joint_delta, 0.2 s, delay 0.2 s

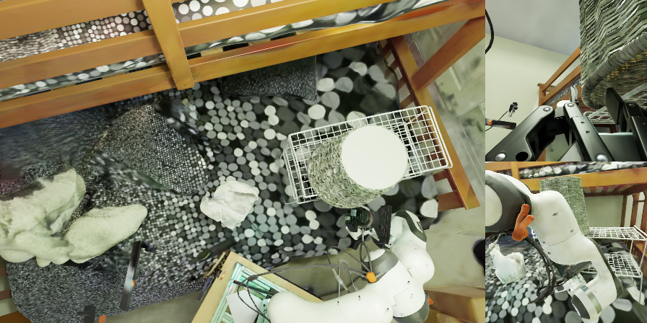R joints -34 55 7 -104 69 37 34, 6 -444 349, 67 16 72, 29 -96 -5, 35. Camera 277 -159 1506, 12 -22 -97, -88 -48 0

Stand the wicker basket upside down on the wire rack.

R488566498568490474514501
